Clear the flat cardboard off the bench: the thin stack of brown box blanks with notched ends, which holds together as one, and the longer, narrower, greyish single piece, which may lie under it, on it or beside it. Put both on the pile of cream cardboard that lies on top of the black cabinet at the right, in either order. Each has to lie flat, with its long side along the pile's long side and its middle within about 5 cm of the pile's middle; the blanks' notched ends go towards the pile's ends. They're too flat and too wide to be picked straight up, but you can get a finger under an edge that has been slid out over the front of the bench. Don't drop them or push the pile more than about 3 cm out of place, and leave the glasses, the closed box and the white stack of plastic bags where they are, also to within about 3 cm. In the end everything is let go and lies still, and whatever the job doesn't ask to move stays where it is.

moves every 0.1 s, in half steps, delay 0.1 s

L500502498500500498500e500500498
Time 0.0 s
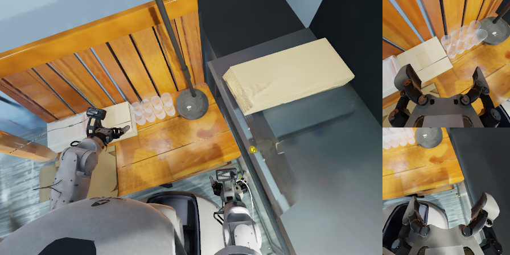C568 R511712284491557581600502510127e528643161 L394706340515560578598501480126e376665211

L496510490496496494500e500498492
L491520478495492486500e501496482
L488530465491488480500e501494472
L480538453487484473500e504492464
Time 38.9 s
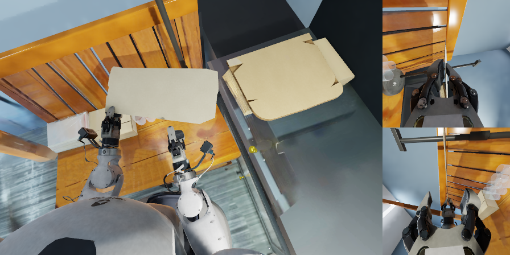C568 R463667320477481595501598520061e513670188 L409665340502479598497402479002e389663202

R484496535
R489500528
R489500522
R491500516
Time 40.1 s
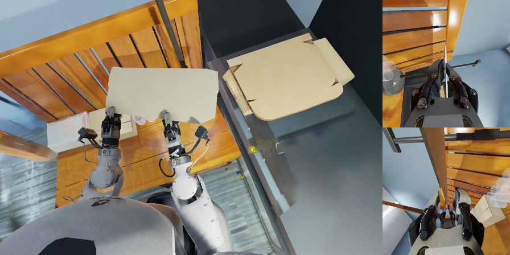C568 R460666330477480595501598521019e508673198 L409665340502479598497402479002e389663202

R498502500500500500482
hold
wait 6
R498500500 L500498500500500500527
R498498500 L500498498500500500527
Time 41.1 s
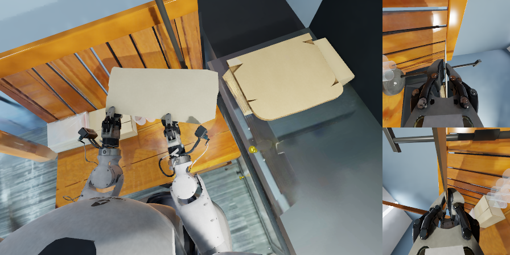C568 R460666330477480595501598521002e508674198 L409665340502479598497402479016e388663202

R500496500 L493504486500500500540
R502494500 L485510475498500500532
R517476481498494502499 L466508466496502504531
R534462462496488502499 L452500464498506506518
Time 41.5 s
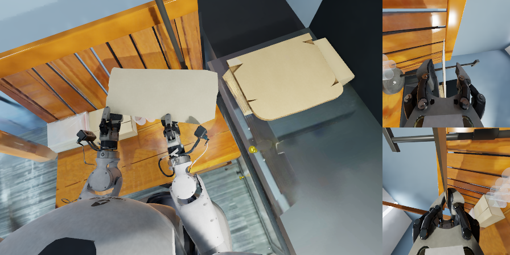C568 R460666329475482595500598519002e510673197 L406665336503479598496402479058e386662199

R548454452498488500499 L444498461498508506508
R531470469500492500499 L465500476498504504500
R531468471500492500499 L469488481496506504505
R538462464496488502499 L465476478494508504505
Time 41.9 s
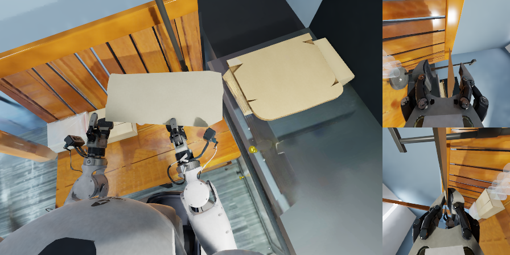C568 R466660322468484593497599516002e519669190 L398663330508481598496402481068e378658193

R548452456498488502499 L453468474494508506500
R533466470500494500499 L471480483496506504500
R541472480498494498499 L473474487496506504500
R555470481496490500499 L471464485492508504500
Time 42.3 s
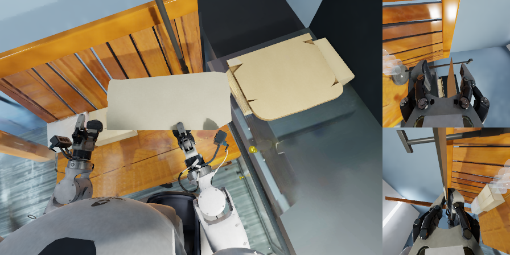C568 R473654315462486591494599513002e528664184 L392657327514484598496401484071e371654188

R569462481498490498499 L465450484494508506500
R545476488500494496499 L478468489496506504500
R548482500500498496499 L476470489496506504500
R562486507498496498499 L471464487492508504500
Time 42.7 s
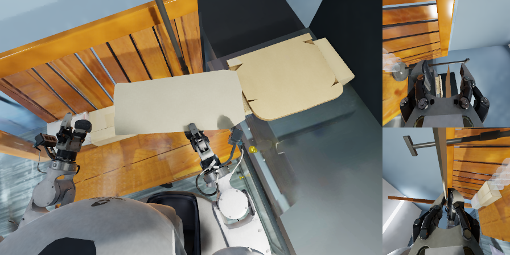C568 R486649313457488589493599510002e537659182 L386648324520488597496401489071e364648185

R576482512498496496499 L465450484494508506500
R550488508 L476468489496506504500
R550492510 L488492495
R559492515498498496499 L496506500
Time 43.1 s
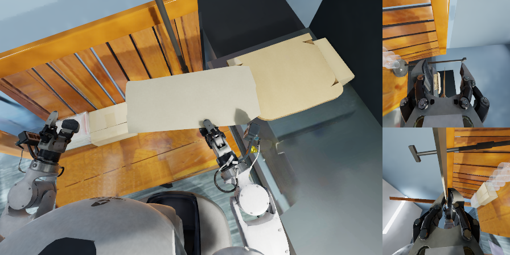C568 R497647315455490589494599508002e542657182 L382642322523490597497400491071e360645183

R575492520498498494499 L498506500
R551490514 L498506500
R551492514500500496499 L498506500
R559492517498496496499 L498506500
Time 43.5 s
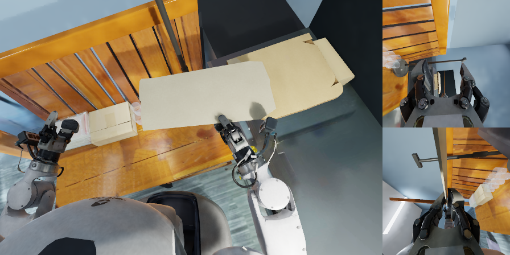C568 R508647318453492588495600506002e547655184 L382642322523491597497400491071e360645183

R575492522498498494499 L500506500
R551490516 L500504500
R549492516498498496499
R557492521496496498499
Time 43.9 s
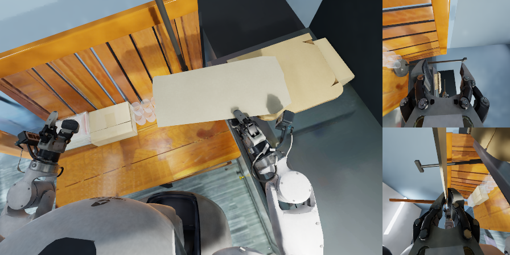C568 R517646321451495587496600504002e551654187 L382642322523491597497400491071e360645183

R575492528496498496499
R549492518
R549494518498498494499
R557494523496496494499
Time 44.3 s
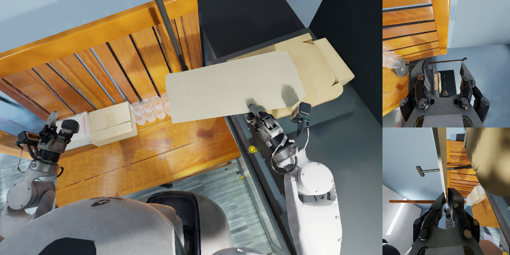C568 R530646326449499586499600500002e556652193 L382642322523491597497400491071e360645183

R575492532496496494499
R547492520
R549494522498498496499
R555496525494496496499
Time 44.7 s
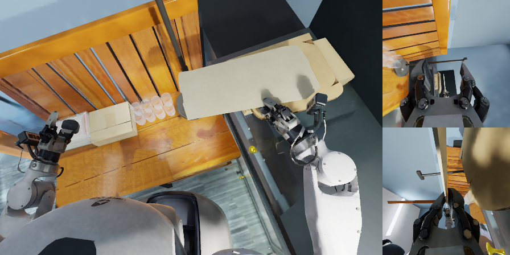C568 R539646329447502585501600498002e561649199 L382643322523491597498400492071e360645183

R571496533494496494499
R545496522
R547496522496498496499
R555498525494496496499
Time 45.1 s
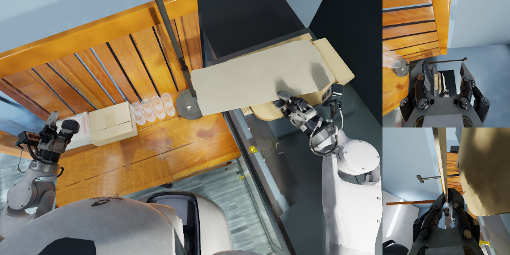C568 R552646335444507583504600494002e568644207 L382643322523491597498400492071e360645183

R571494531494496494499
R545494520
R545494522498498496499
R555498527496494496499
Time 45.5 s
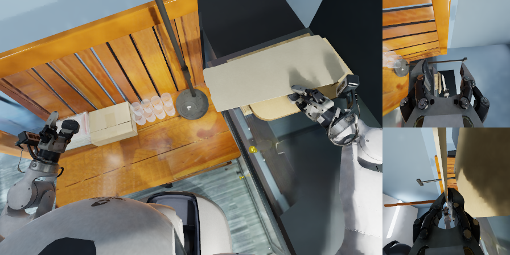C568 R560647339443511581506599491002e572639214 L382643322523491597498400492071e360645183

R573496533494496494499
R547494522
R533510516
R531532515498496498499
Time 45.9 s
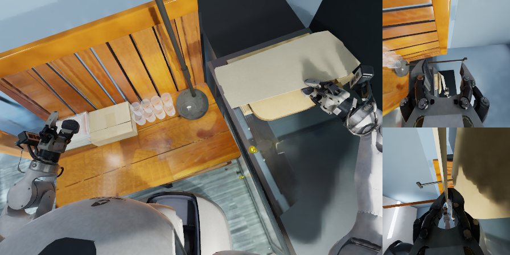C568 R571648343441515580509599488002e574636222 L382643322523491597498400492071e360645183

R525538513
R510526508
R498508504496500496524
R496496504490500492524
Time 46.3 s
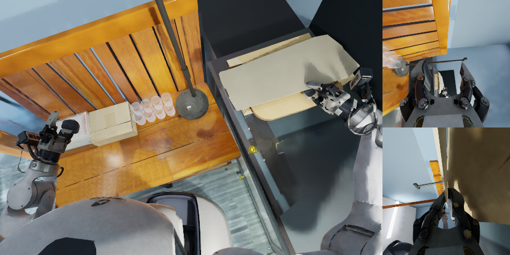C568 R574654345441517579509598486007e573636227 L382643322523491597498400492071e360645183

R496494504483500483522
R496500504475498479508
R494500504471498477506
R494498504471498475500
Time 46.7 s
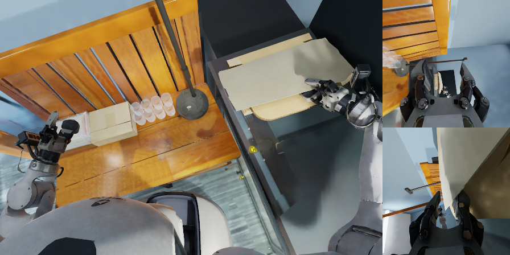C568 R573656345446542573524591465030e575631228 L382643322523491597498400492071e360645183

R494498504473498475506
R494498504473498477505
R504494490485498487500
R515486479
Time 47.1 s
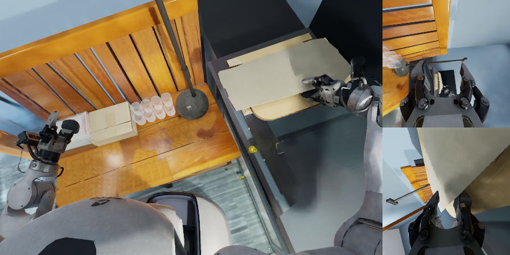C568 R574657344451558565534581453035e577626229 L382643322523491597498400492071e360645183

R526496467
R526496465
R524470467508500502500
R521448473514500507500
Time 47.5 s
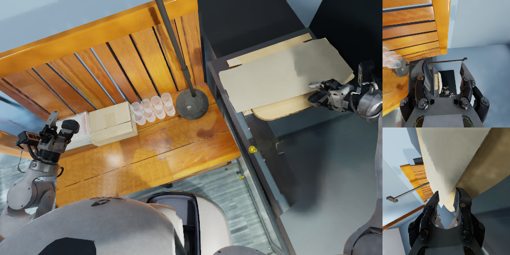C568 R578653338450554567532584456035e578621225 L382643322523491597498400492071e360645183

R519454479512500507500
R511464484508500506508
R509468488508500504508
R508468490508500502506
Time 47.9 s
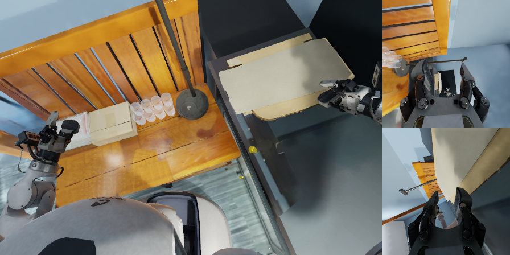C568 R581645335447546571527589462042e580615220 L382643322523491597498400492071e360645183

R504478492506498502500
R502484494
R502484496504500502500e502474500
R502480496e502458500
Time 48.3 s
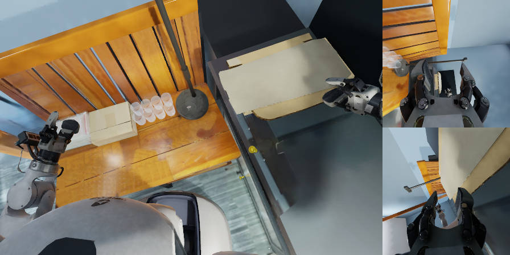C568 R582642335446544572526590465043e580612219 L382643322523491597498400492071e360645183

R500486496504500500500e502428498
R496486498e502426502
R494486498504498502500e502426504
R494488498e502428504
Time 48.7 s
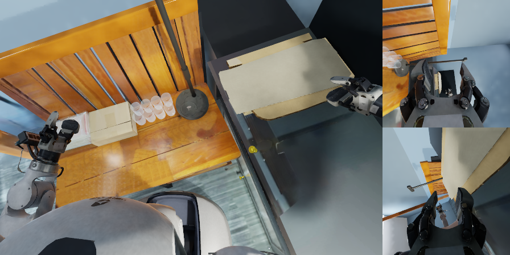C568 R583640334446542573525591466043e581610218 L382643322523491597498400492071e360645183

R492492500e502430506
R492494502e502432508
R492500502e502436510
R492498502e502438510
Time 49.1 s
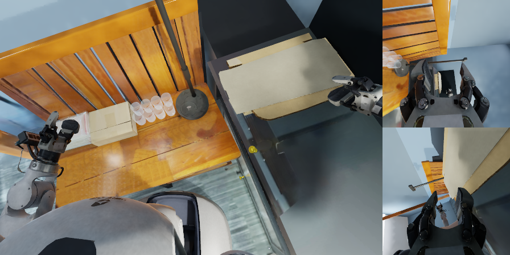C568 R583639333446541574524591467043e581609217 L382643322523491597498400492071e360645183

R492496504e502438508
R492496504e502438508
R492498502e502438508
R492496502e502438508
R492496502e502438508
R494498502e502438508
R494498502e502438508
R494498502e502438508
R494498502e502438508
R494498502e502438508
R494498502e502438508
R494498502e502438508
R496498502e502438508
Re502438508
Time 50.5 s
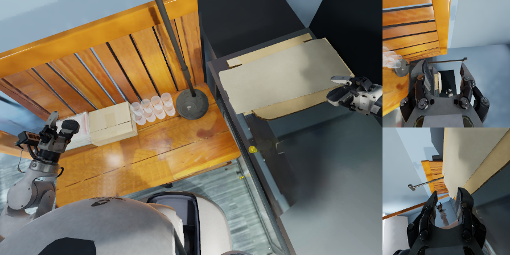C568 R582639333446541573524591467043e581609218 L382643322523491597498400492071e360645183

Re502438508
Re502438508
Re502438508
Re502438508
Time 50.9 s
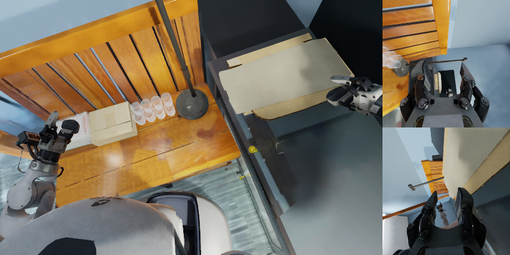C568 R582639334446541573524591467043e581609218 L382643322523491597498400492071e360645183

Re502438508
Re502438508
Re502438508
Re502438508
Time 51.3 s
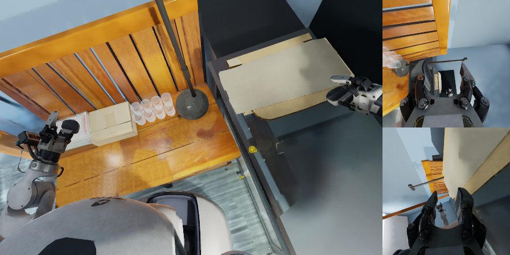C568 R582639334445541573524591467043e581609218 L382643322523491597498400492071e360645183

Re502438508
Re502438508
Re502438508
Re502438508
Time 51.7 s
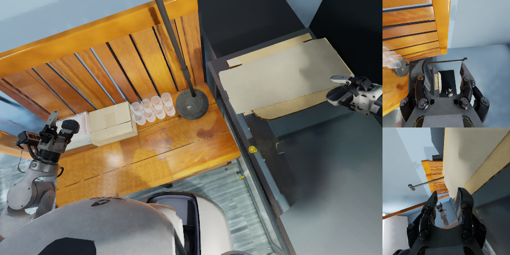C568 R582639334445541573524591467043e581609218 L382643322523491597498400492071e360645183

Re502438508
done
